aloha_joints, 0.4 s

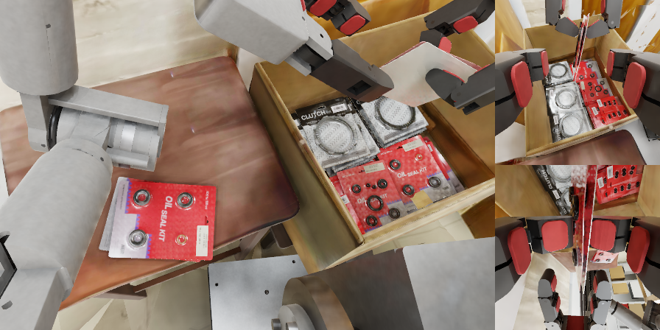R joints 49 69 114 80 2 61 96, 381 -106 184, 1 54 -84, -100 3 1, 1. L joints -146 -94 105 -108 -74 109 14, 391 9 234, -3 -84 -54, -100 4 0, 106. Camera 72 266 622, 36 -14 -92, -11 -99 11
[-2.542, -1.634, 1.834, -1.878, -1.300, 1.908, 0.238, 1.00, 0.857, 1.206, 1.994, 1.388, 0.030, 1.071, 1.681, 0.01]

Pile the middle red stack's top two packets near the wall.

[-2.478, -1.652, 1.833, -1.906, -1.277, 1.875, 0.311, 1.00, 0.857, 1.206, 1.994, 1.388, 0.031, 1.071, 1.681, 0.00]
